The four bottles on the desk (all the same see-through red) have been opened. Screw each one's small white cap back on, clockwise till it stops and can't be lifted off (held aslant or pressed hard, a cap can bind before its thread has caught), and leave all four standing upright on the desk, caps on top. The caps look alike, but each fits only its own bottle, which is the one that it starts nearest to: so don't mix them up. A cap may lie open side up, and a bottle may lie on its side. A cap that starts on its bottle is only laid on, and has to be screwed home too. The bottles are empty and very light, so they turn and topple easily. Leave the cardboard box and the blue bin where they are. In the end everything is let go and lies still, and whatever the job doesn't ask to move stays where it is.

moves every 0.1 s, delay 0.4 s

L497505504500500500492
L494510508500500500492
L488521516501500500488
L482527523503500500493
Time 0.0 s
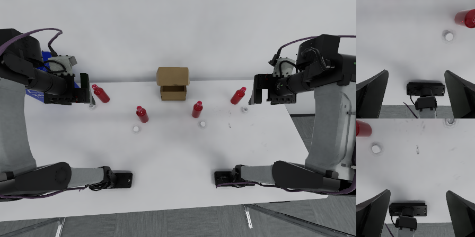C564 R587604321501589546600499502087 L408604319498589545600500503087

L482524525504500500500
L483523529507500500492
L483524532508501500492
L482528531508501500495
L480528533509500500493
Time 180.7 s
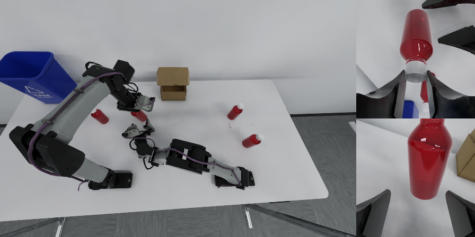C564 R451662324469490595593475527086 L445636330517598509481512402030

R529488499496501486500 L509504513499498512490
R526497501496501487500 L502501508500497510490
R525507503495501486500 L498496505502497509490
R528511504495500485500 L499495506502498507490
R525505505495500488500 L501496506502499507490
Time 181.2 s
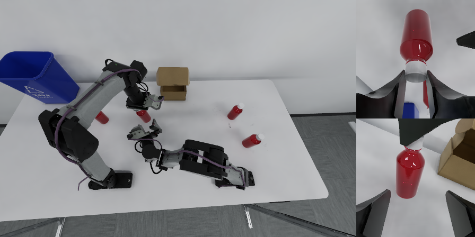C564 R461651319470494595591470527086 L451641334512599501481504402030

R522502505496500490500 L501498506502499507490
R517504503497499491500 L500498505502500506490
R515507503497499491500 L500497505502500506490
R514508503497499491500 L500496505503500506490
R514507503496498491500 L500496506503500506490
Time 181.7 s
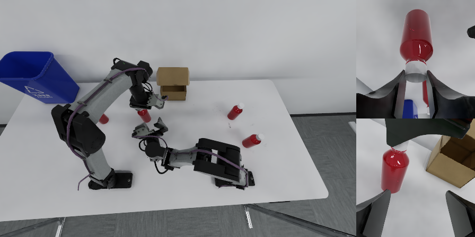C564 R470646319471500596588462527086 L453643336505600498483499401030

R514505503497498492500 L500497505503500505490
R512505503497498493500 L500496505503500505490
R509508502497498494500 L499496505503500505490
R507510502497498494500 L499496505503500505490
R506510502498499494500 L499496505503500505490
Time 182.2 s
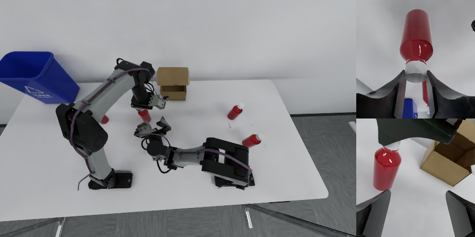C564 R474645319472503596587458527086 L454644336503600498483498401030

R506509502498499495500 L499496504502500504490
R506508502498499495500 L498497502
R505507502498499495500 L498499501
R503504502499499497500
hold
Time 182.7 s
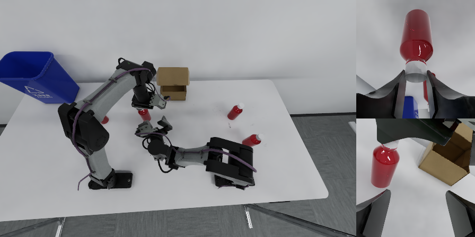C564 R475645319471504596586457527086 L454643337501600499483499401030

hold
hold
hold
hold
R514495501498500497500 L501501500
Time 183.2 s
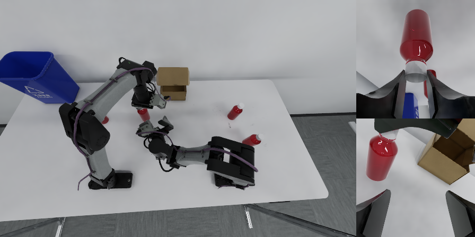C564 R476647320471507595584454529086 L453643337498600500484499401030

R529491502496500494500 L501502500
R540487503495500492500 L501504500
R530489503496500494500 L501504500
R530497502494500493500 L501507500
R532504501492499490500 L501510500
R541505502491499489500 L501512500
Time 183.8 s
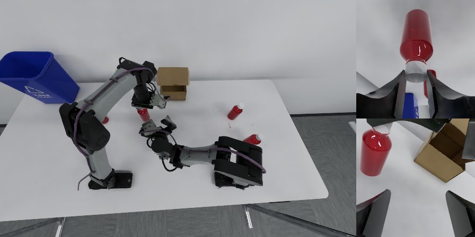C564 R482645320471510595582451530086 L453643337498600499484499401030

R532502502493499492500 L501511501
R531502501493499493500 L503511503
R532506500491499492500 L503511505503500498490
R540505501490499492500 L503512505503500498490
R531504501491500494500 L503509505503500498490
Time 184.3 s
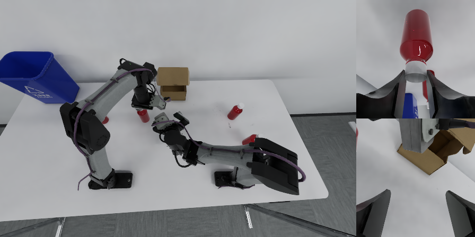C564 R496639322473517595579448532086 L453644336497600498484497401030

R531504499491499495500 L504506505503500498490
R533506497489499494500 L504506505503500498490
R541505498488500494500 L504506505503500498490
R531503498491500496500 L503507505503500498490
R530504496490499497500 L503507505503500498490
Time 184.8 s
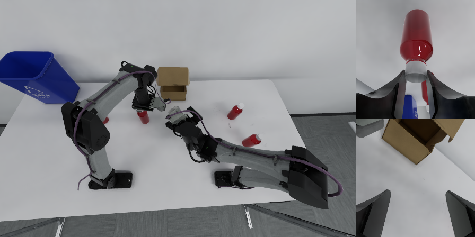C564 R511635325475526593577447536086 L452647336497600497484496401030

R531505494488499497500 L504506505503500498490
R539502494487500498500 L504506505503500497490
R529501494490500498500 L504506505503500498490
R526497493490500500500 L503506505503500498526
R526494493490500501500 L502506505503500498526
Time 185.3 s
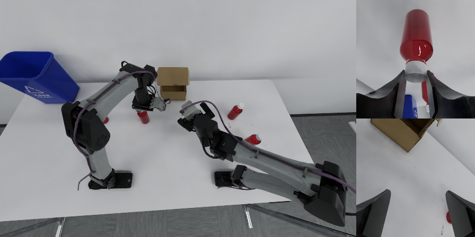C564 R525633325476535590576449540086 L453647336497600497484496401030

R533486493491501503500 L502505504502500498520
R524482495494501504500 L502498504
R522480493494500505500 L502495502
R523482491493500505500 L501495500
R530479490493502505500 L500495500
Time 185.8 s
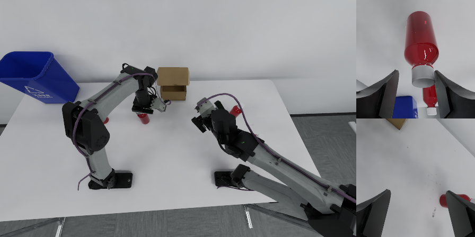C564 R540634323480546586576453544086 L453649336497600498484497401054

R522481491495501504500 L500495500
R520481490496501505500 L500495500
R523482489495501505500 L500495500
R531478488495504506500 L500496500
R521478491497502504500 L501496499
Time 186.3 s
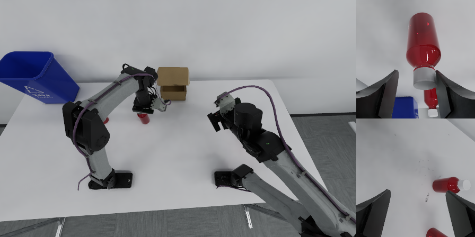C564 R555628321483552584583461540086 L453650337498600499484499401055

R520482492497501504500 L500493499
R524486493497503504500 L500489499
R531486493497505504500 L499488498
R525485496498504503500 L494480493499499500500
R518487498499502502500 L490472490498497501500
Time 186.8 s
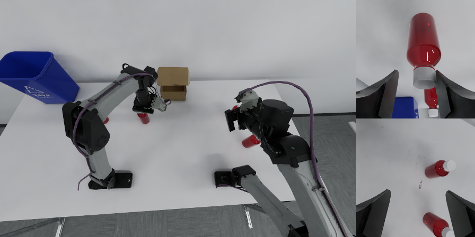C564 R569621317488555582590471533086 L453649338498600500484500401055

R508489501 L481465486501492499500
R502491503501497500500 L473461483503487498500
R498491505501496500500 L471471481502487499500
R498490506502496499500 L468477479502484498500
R499490506502497499500 L467484477502481498500
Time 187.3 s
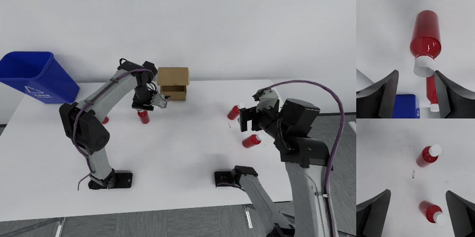C564 R581618313495558581595477522086 L454642339500600504484504401055

R499490507502497499500 L471491479500483499500
R500492506 L470489479502481497500
R500496505 L469489477504479496500
R500499503 L475495481502482497500
L475493482505480496500
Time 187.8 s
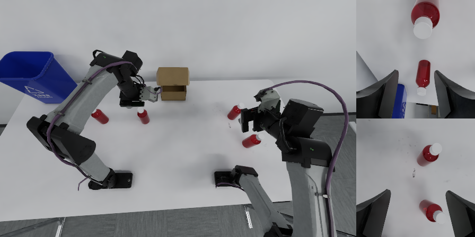C564 R581618313493558581595478524086 L444629334504599514501514401055

L475493483506479495500
L470495479507475494500
L470491481510474493500
L474492483511475493500
L479495487510477493500
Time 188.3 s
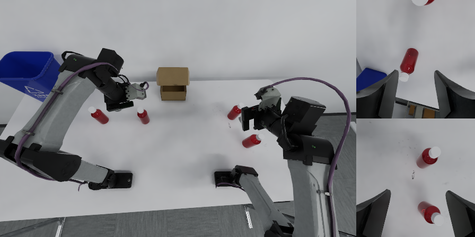C564 R581617314492558581594478525086 L434622326504598520523519405055

L484499493508481494500
L487502497507483495500
L490503499507486495500
L491503500507487496500
L492502501507489496500
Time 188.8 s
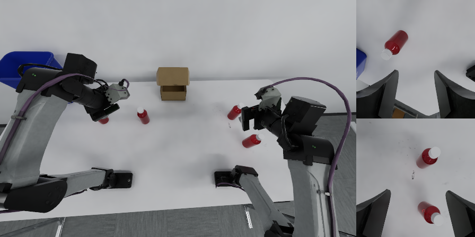C564 R581616314492558581594478525086 L423617315503595532551526418055

L493501503506490497500
L495503505504493498500
L496503505504493498500
L494504504505492498500
L493503504505492498500
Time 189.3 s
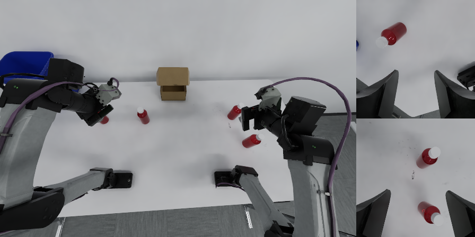C564 R581616314492558581594478525086 L419615311502592539564529429055

L495502505505494498500
L497503508504496499500
L498505509503497499500
L498505510502497499500
L498505510502497499500
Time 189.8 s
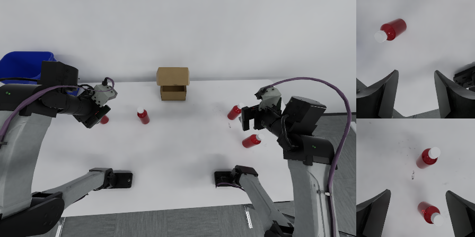C564 R581616314492558581594477525086 L417615309501591541569530434055

L499505510503497499500
L499505509
L500503506
L500500504
L500500502
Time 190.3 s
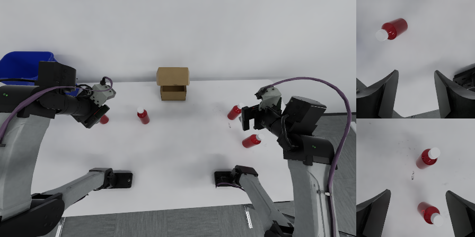C564 R581616314492558581594477525086 L417615309500590543570530435055

hold
hold
hold
hold
hold
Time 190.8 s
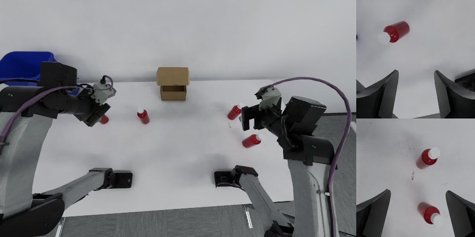C564 R581616314492558581594477525086 L417616311500589545572531438055

hold
hold
hold
hold
hold
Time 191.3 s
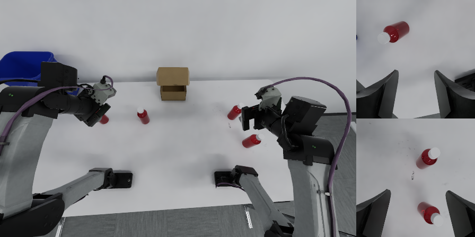C564 R581616314492558581594477525086 L417616311500589545572531438055

hold
hold
hold
hold
hold
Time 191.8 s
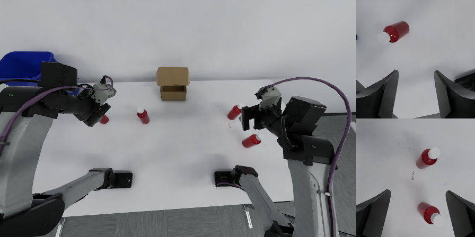C564 R581616314492558581594477525086 L417616311500589545572531438055

done
